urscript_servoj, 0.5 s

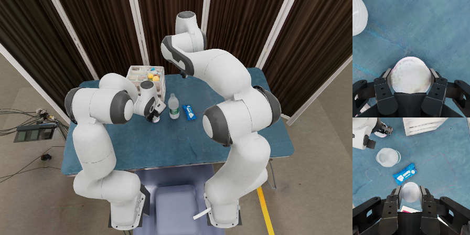R joints 24 7 -7 -102 1 109 -102, 573 -74 335, 0 0 -100, 96 -28 0, 28. L joints -6 22 -8 -136 7 157 62, 487 122 22, 0 0 -100, -81 59 0, 57. Camera -164 -34 1118, 51 1 -86, -2 -100 -2
servoj([0.4137, 0.1294, -0.1175, -1.7810, 0.0184, 1.9070, -1.7831]) # right
rq_move(171) # right
servoj([-0.1099, 0.3821, -0.1315, -2.3704, 0.1234, 2.7466, 1.0746]) # left
rq_move(84) # left

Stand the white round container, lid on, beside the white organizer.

rq_move(255) # right
servoj([-0.1121, 0.3897, -0.1294, -2.3646, 0.1240, 2.7475, 1.0739]) # left
rq_move(0) # left
